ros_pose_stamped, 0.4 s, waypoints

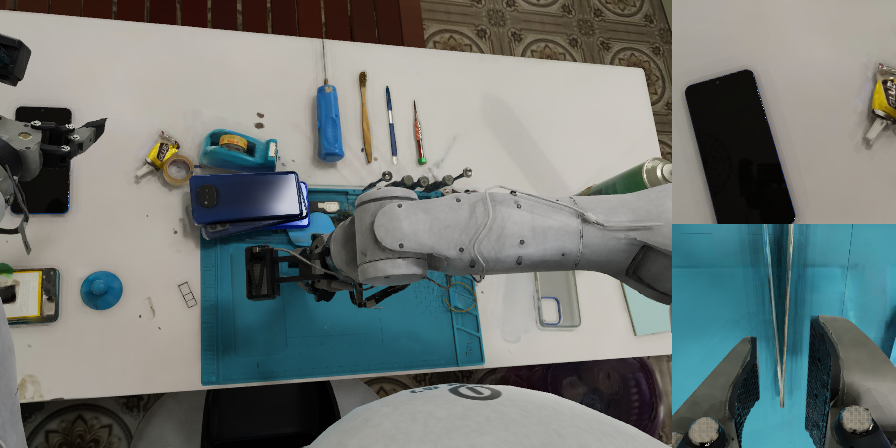R 293 14 35, 0 21 -98, 100 2 1, 19. L 460 343 209, 79 -23 -57, -26 -96 2, 120. Camera 153 196 852, 25 -27 -93, -7 -96 26
right_pose: {position: {x: 0.2929, y: 0.0142, z: 0.0345}, orientation: {x: -0.696, y: -0.710, z: -0.076, w: 0.073}}
right_gripper: {position: 0.0185}
left_pose: {position: {x: 0.4602, y: 0.3429, z: 0.2090}, orientation: {x: 0.879, y: -0.113, z: 0.457, w: 0.069}}
left_gripper: {position: 0.1202}

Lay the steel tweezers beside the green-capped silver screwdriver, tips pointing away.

right_pose: {position: {x: 0.2908, y: 0.0143, z: 0.0131}, orientation: {x: -0.696, y: -0.710, z: -0.075, w: 0.074}}
right_gripper: {position: 0.0182}
